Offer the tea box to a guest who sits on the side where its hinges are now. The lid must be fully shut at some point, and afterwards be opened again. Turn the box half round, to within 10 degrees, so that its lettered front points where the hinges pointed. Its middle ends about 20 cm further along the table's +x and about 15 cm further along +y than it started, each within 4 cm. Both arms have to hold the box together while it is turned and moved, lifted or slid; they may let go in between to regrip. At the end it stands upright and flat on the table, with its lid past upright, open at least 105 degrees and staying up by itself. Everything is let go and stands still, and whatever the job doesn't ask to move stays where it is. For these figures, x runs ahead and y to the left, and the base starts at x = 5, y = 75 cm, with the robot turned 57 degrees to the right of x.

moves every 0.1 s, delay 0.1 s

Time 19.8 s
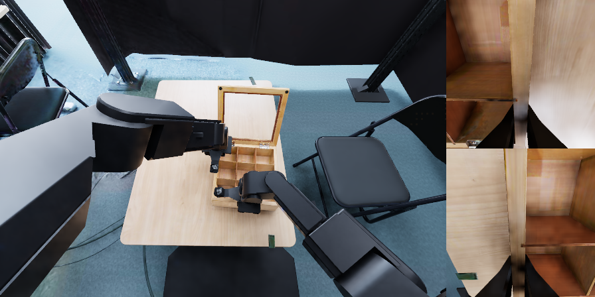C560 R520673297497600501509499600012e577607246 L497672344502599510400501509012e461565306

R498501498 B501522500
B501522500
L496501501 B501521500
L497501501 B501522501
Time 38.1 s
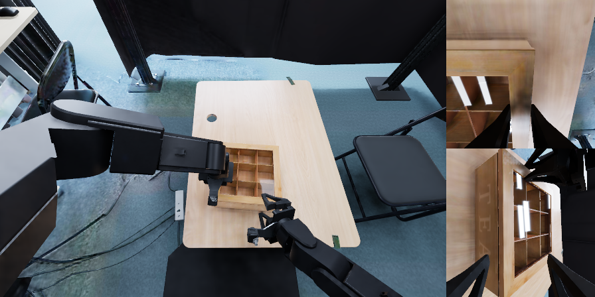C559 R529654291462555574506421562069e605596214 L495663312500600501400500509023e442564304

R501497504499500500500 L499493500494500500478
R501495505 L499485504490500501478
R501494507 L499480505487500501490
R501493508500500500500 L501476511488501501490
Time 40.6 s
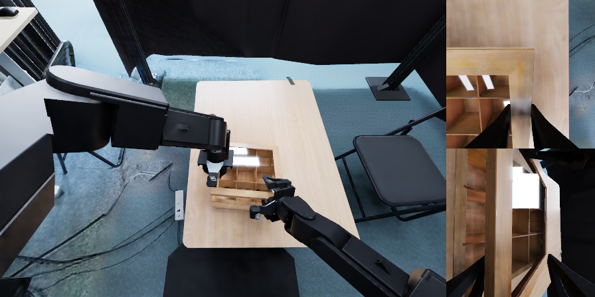C559 R532653305462557573504423563069e605596223 L494654313497597475400500509023e446553309

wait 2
R500498502499501501500
R500496504498501501500
R499493504 L500500500500500500524
R498491504 L500500500500500500524
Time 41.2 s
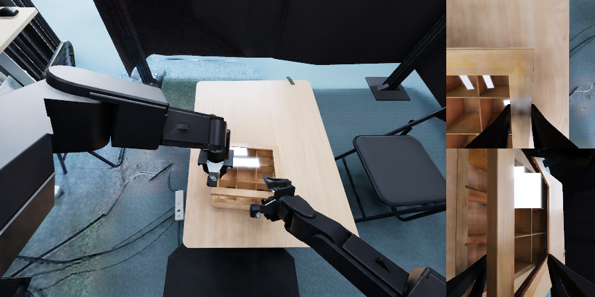C559 R532653305463559571505424565069e605597224 L494654314498597476400500509024e446553309

R497491502 L500499499500500500522
R497489502 L497503494499501501505
R497488503501500501500 L492496492
R497486504 L487487493
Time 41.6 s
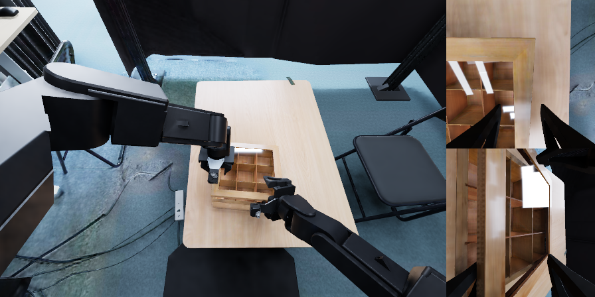C559 R532654305463561570505426567069e605597224 L495652315499597477400501509045e445552310

R497482506501499502500 L475483497503500499500
R497479507 L464484502507499500500
R496478508502499502500 L463488496506500500500
R497475509 L467493492506501499500
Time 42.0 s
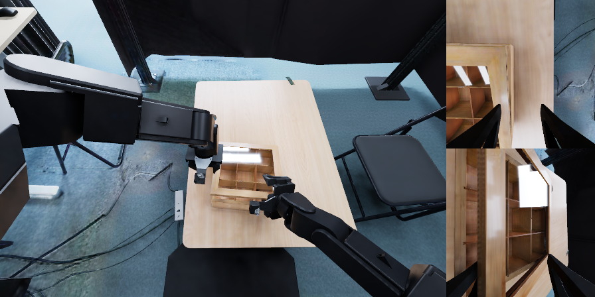C559 R531651305463563569506428569069e605596225 L483647315499599483400500508045e433548308

R498472511501499501500 L467497491507501499500
R498469513501499502500 L461499489507500499500
R498474511503500502500 L474501489503500500500
R499470514502500501493 L479506481504501500500
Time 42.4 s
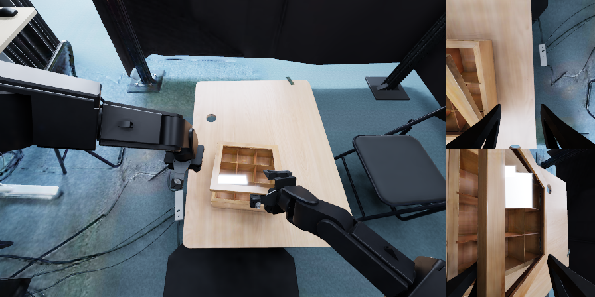C559 R531646307462564567506430571069e606596227 L471645315500600493400500507045e421546305

R500465516498500501493 L481512475508501499500
R500466518 L484512469
R502463524503500502493 L489509473499494500500
R503467522498499501493 L500503483502488500500
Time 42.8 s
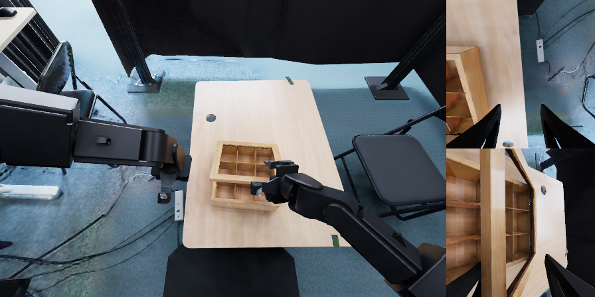C559 R531638311462567563507434575062e607595232 L464647310500600503400500506045e412549299

R502466524 L507502483501490498500
R503465529502500500492 L505505479500490498500
R503471525497500500492 L503504484501486499500
R503474525 L504504486501489498500
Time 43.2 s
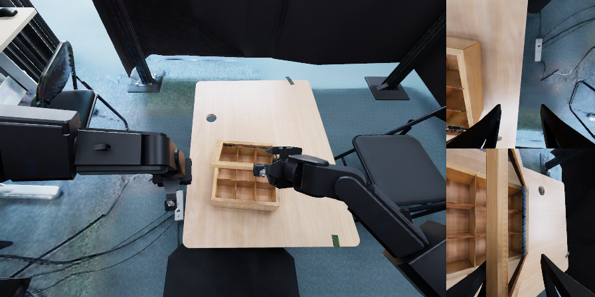C559 R532630318461571558506439579051e607594239 L466647307500600508401500489045e410555294

R504476530500501500500 L507505485500490498500
R502483527495500500500 L507504486501487499500
R503483530497501501500 L509505487500489498500
R505484534498502501500 L511506485499489497500
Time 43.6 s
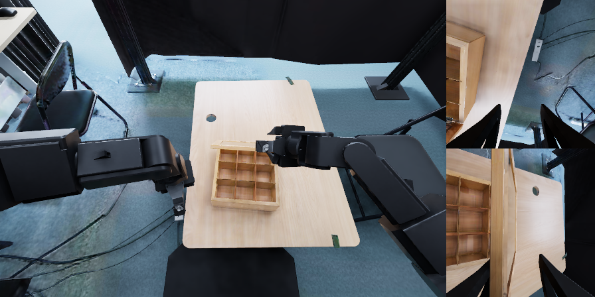C559 R533621329460573555506442581049e606592250 L467648304499599511404502472045e407565286

R504490532495501500500 L514505489501488498500
R504491532496501500500 L516506488500489497500e507526481
R506491535497502500500 L517507486498489497500e509525482
R505495534494501500500 L512505495501488499500
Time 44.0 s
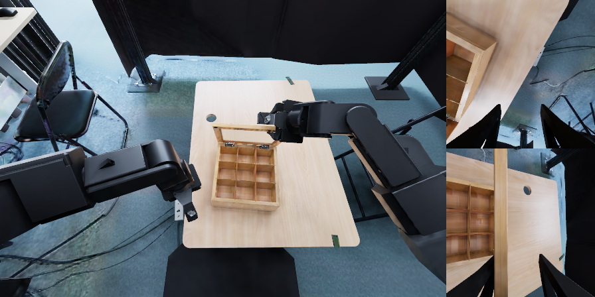C559 R534616340459576551507447584049e603588261 L471648301500599513410505458045e408575278

R505496533495501499500 L513508492499487498500
R505501535495502499507 L517510487498487497500
R505509534494501500507 L517509490498485498500e518530474
R504512526494501500505 L515508490498488497500e514520483
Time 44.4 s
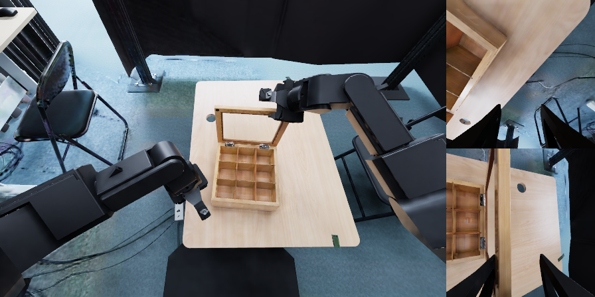C559 R535614354459578547508452587052e600583272 L476649300500599515419508442045e413586269

R506516524495501497507 L512510495499487499500
R505520524494500498506 L515510493498483499500
R504519523494501498507 L527513487496481496500e533531469
R505516520495501498505 L530513486495482495500e531523477
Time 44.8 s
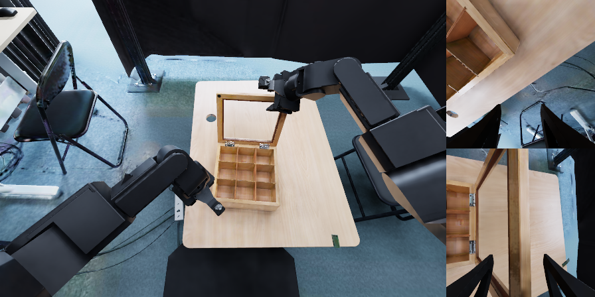C559 R536618364458581541509458590060e597577282 L482650300499599515433511426045e422595260

R505517513495500498506 L516513494497482500500
R505518511495500497500 L517513491495481498500
R504504501497501497500 L524514488494482497500e522511489
R502490492 L523512490494482498500e516506496
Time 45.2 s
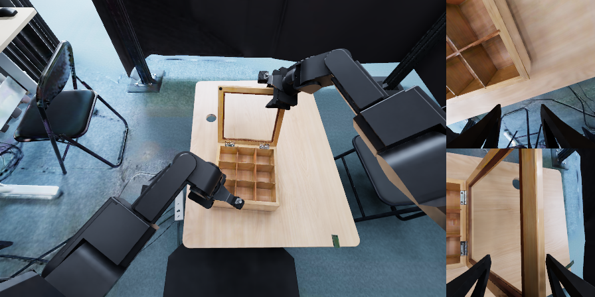C559 R537622370459583537509463593065e594572288 L491653299499599512456511411045e433602252

R498487492 L508511493496492502500
R498488491 L507509493496494500500
R499493488 L510505495497492499500
R499491490 L511505495497492499500e507502498
